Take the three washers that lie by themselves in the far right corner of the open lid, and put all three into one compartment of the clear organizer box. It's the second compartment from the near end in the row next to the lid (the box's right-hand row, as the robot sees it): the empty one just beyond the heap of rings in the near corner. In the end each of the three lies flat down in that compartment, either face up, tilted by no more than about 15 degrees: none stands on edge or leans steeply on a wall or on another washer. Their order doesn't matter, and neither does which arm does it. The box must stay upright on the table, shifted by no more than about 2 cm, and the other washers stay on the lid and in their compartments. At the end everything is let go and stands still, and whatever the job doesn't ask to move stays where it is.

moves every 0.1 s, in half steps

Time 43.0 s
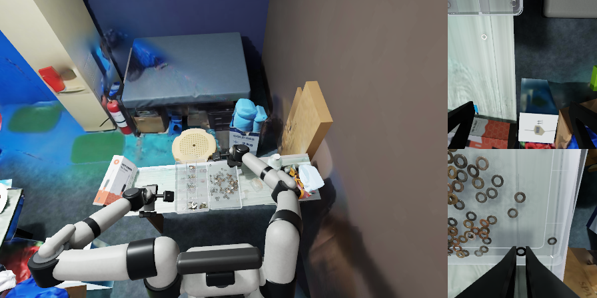C558 R505789405487599498491501600009e553707333 L420762342499600502508502400089e396662271

R457448453490500493500
R453464455492500493500
R453474453490500493500
R449478448490500495500
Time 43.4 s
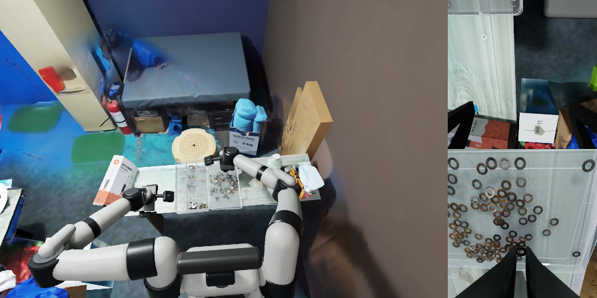C558 R499785396492599493491506599009e553704334 L420762342499600502508502400089e396662271

R439474448490498495500
R439472452490498495500
R441476452490500495500
R441478450492500495500
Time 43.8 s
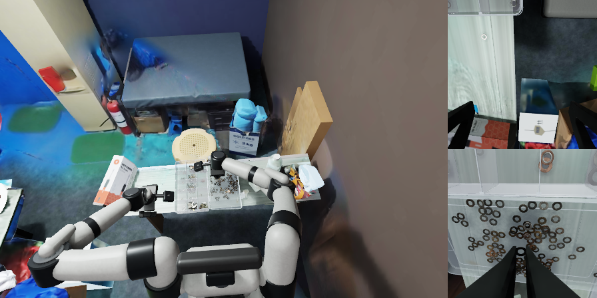C558 R487782384497599486492513599009e547702335 L420762342499600502508502400089e396662271

R442480446490498493500
R440480446492498495500
R445482454494500498500
R455486461
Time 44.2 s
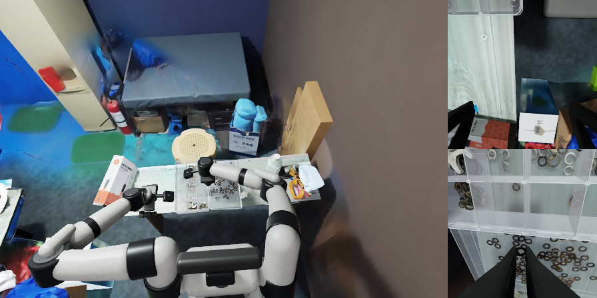C558 R478780375500598483491517598009e541702335 L420762342499600502508502400089e396662271

R464488469
R472496476
R477502480
R483506481
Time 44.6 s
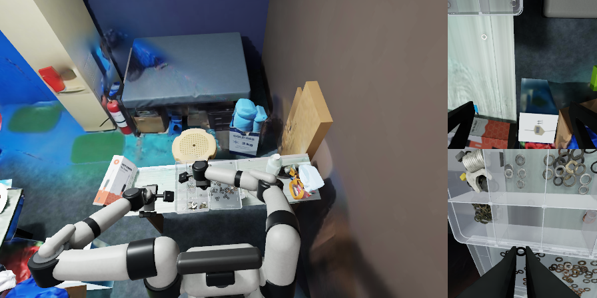C558 R473781369501598481492519598009e538703335 L420762342499600502508502400089e396662271

R485502487
R487500491
R486500493
R492498497
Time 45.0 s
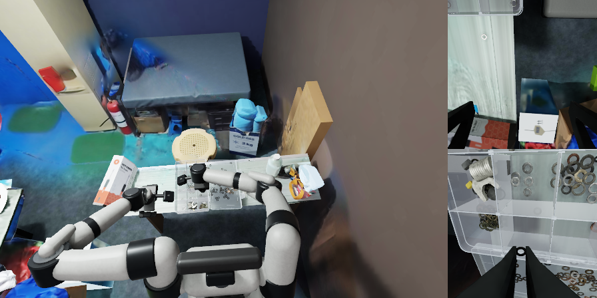C558 R471782367501598481491519598009e537704335 L420762342499600502508502400089e396662271

R494500500
R498502502
R496504502
R498502502
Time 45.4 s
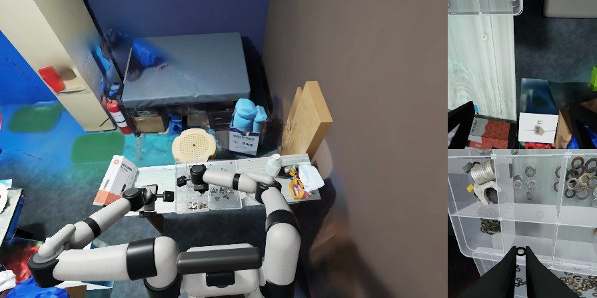C558 R471783366500598481491519598009e537705335 L420762342499600502508502400089e396662271

R498498504
R498496504
R498496504
R498496504
R498494504e494490504
R498494504e494490504
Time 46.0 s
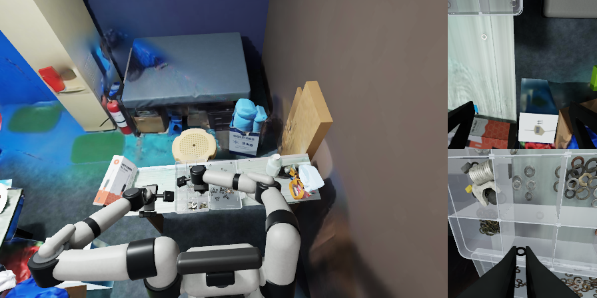C558 R471784366500598481492519598009e537705335 L420762342499600502508502400089e396662271

R498496504
hold
hold
hold
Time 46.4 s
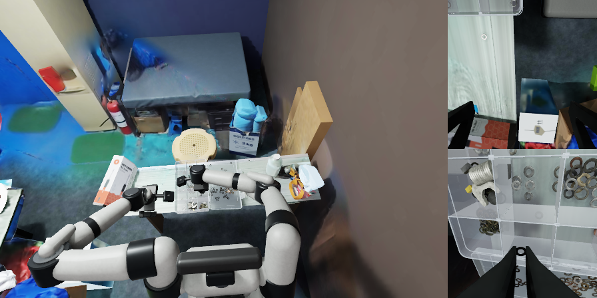C558 R471784367501598481492519598009e536705335 L420762342499600502508502400089e396662271

hold
R500512500498498500500
R500526498
R502534496
R501534492
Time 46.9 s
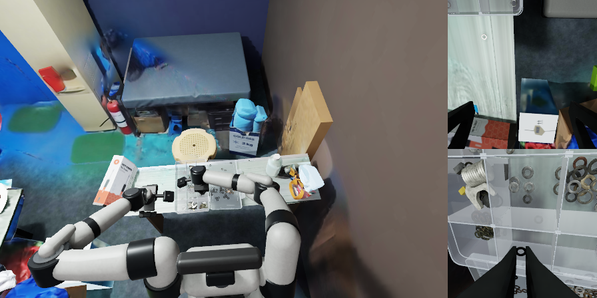C558 R471788366500598479491520597009e535706334 L420762342499600502508502400089e396662271

R500524494
R498520496
R500518498
R502518498
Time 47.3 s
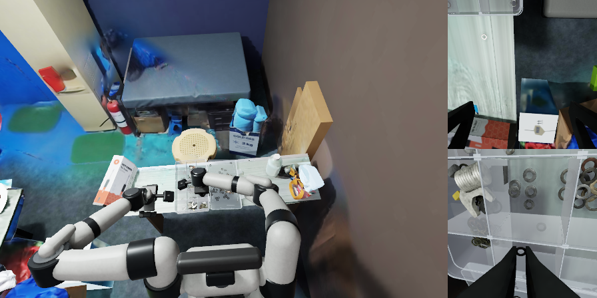C558 R471791365500598479491521597009e535709334 L420762342499600502508502400089e396662271

R502512500
R500512500
R500512500
R500512498
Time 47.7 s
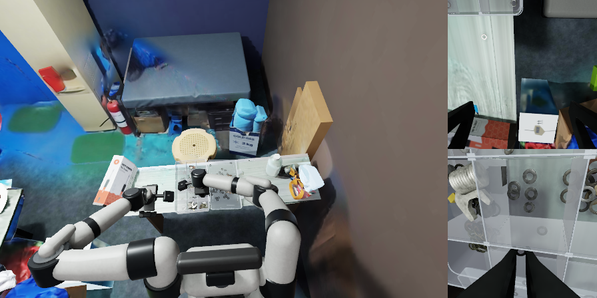C558 R471793365500598479491521597009e535710333 L420762342499600502508502400089e396662271

R502510500
R502510500
R500508500
R500508500
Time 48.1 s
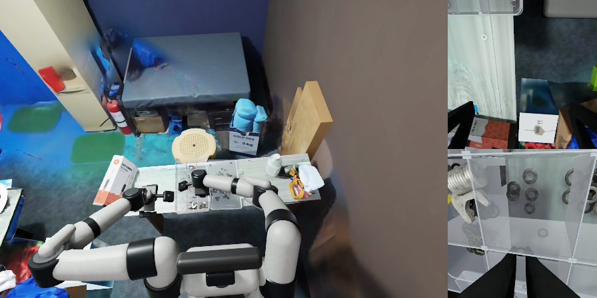C558 R471794365500598479491521597009e535711333 L420762342499600502508502400089e396662271

R500504500502498498514
R502504502502498498509
R502502502502498498506
hold
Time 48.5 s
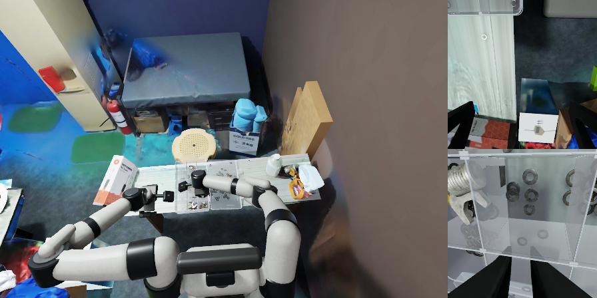C558 R471795365501598480491520597018e534711333 L420762342499600502508502400089e396662271

hold
hold
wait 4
R500484502
R500468506
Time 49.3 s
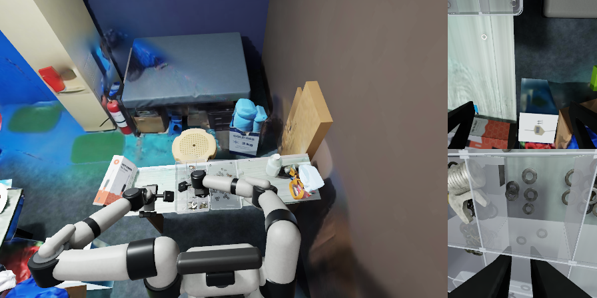C558 R470793365501598481490519598018e534710333 L420762342499600502508502400089e396662271

R499448510
R503438512
R526438532500504502495
R543440551502504504495
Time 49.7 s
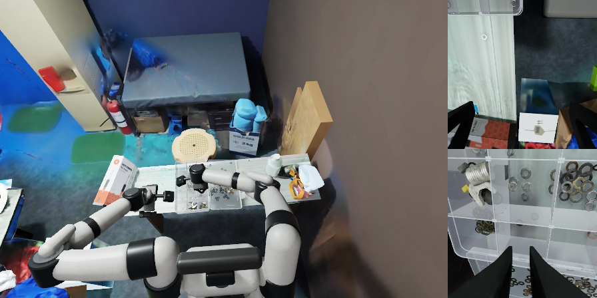C558 R471782370500598483489517598015e537704335 L420762342499600502508502400089e396662271

R558466562506504506495
R562492556506504506500
R557506546504504506500
R555510548506504506500
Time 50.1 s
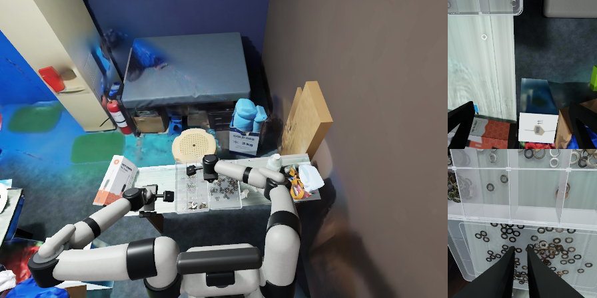C558 R481779379497599486489514598012e544701335 L420762342499600502508502400089e396662271

R552506556508502507500
R552506554506502506500
R556506558508504507500
R556506560508504507500
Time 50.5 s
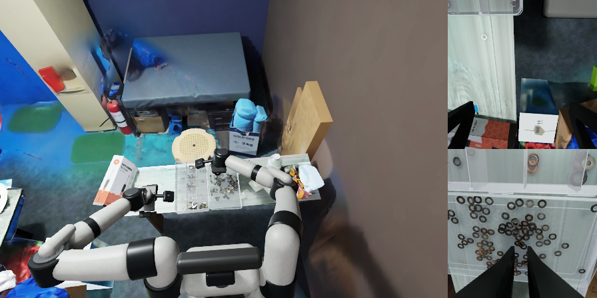C558 R490780391491599491488508599012e550701335 L420762342499600502508502400089e396662271

R554506558508504505500
R554506558508504505500
R552506558508502507500
R552506558508504507500
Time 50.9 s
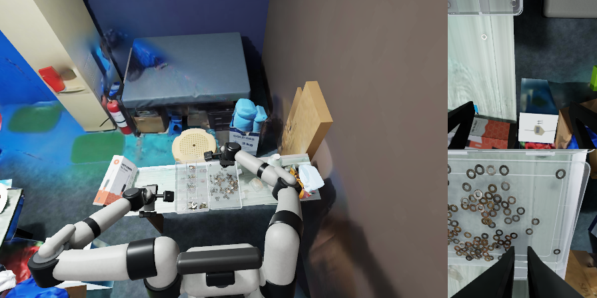C558 R497781401487599496489503599012e552702334 L420762342499600502508502400089e396662271

R550518554506504504500
R541526547
R530528536
R508516523
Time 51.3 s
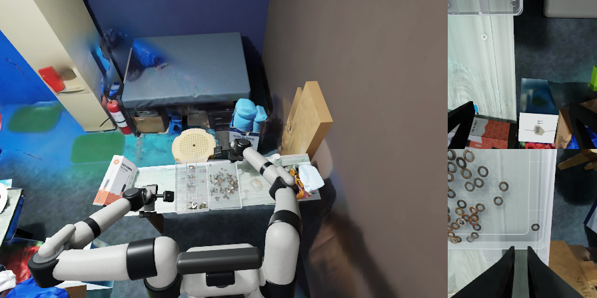C558 R508785411486599499491500600012e550703335 L420762342499600502508502400089e396662271

R497516514
R495520508
R496524502
R496522502
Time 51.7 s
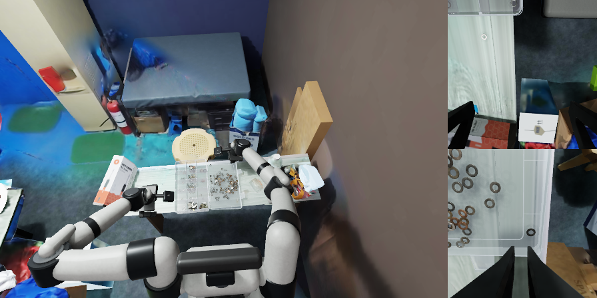C558 R508789413486599498490500600012e546705336 L420762342499600502508502400089e396662271

R496514504
R496510504
R496506504
R498508504
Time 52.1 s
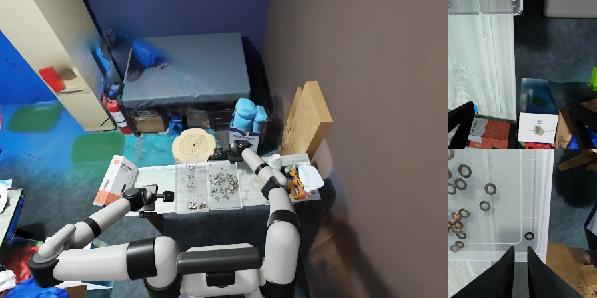C558 R508791414486599498490500600012e544706336 L420762342499600502508502400089e396662271

R498508502
R496512500
R498508500
R498504502
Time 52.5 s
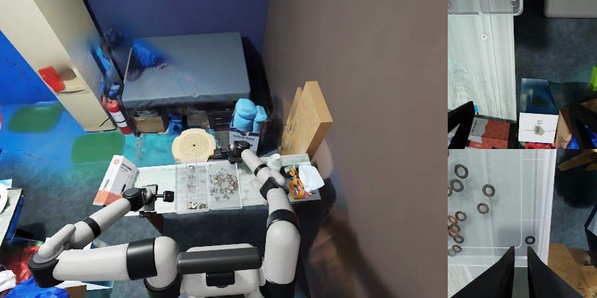C558 R508793413486599498490500600012e542706336 L420762342499600502508502400089e396662271

hold
hold
hold
hold
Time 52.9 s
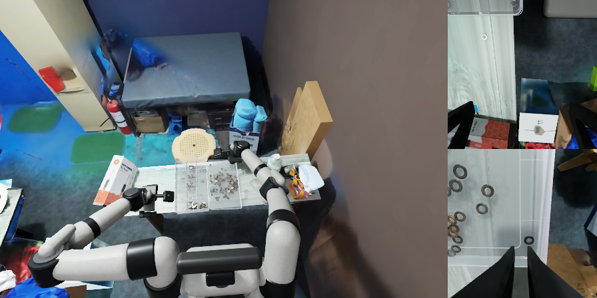C558 R507793414486599499490500600012e542706336 L420762342499600502508502400089e396662271

R496504502
R496510504
R496516502
R494520500
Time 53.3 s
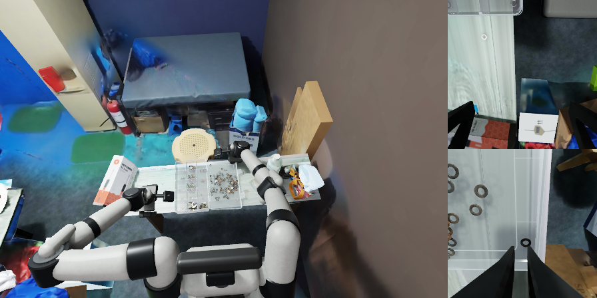C558 R507795414485599499491500600012e540707336 L420762342499600502508502400089e396662271

R492518497
R494516498
R494510498
R496506498
